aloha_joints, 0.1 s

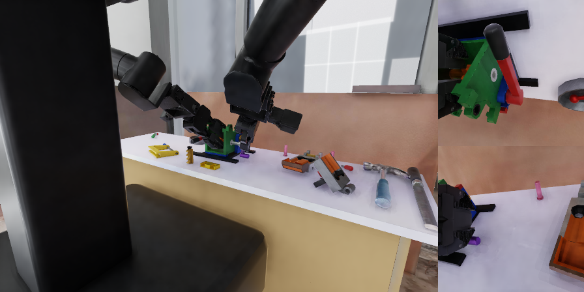R joints 16 -40 47 -103 -134 -23 -1, 280 -126 55, 65 35 -67, -71 -2 -70, 0. L joints 9 13 -64 -88 122 -46 -5, 276 -32 56, 75 -24 -61, 64 3 77, 16. Camera -368 -459 231, 80 55 -25, 57 -82 0
[0.156, 0.230, -1.108, -1.539, 2.135, -0.809, -0.088, 0.19, 0.272, -0.702, 0.826, -1.804, -2.334, -0.402, -0.014, 0.00]

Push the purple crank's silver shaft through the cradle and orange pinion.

[0.156, 0.230, -1.109, -1.539, 2.135, -0.810, -0.087, 0.00, 0.267, -0.685, 0.836, -1.803, -2.324, -0.412, -0.019, 0.00]
